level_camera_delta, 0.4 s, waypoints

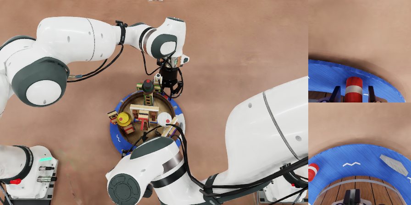R -50 734 42, 3 96 26, -99 -1 17, 9. L 54 810 303, -6 83 -56, 99 0 -11, 40. Camera 849, 0 95 32, 100 0 0

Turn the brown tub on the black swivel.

R489503498498504499491 L468492513499478500501
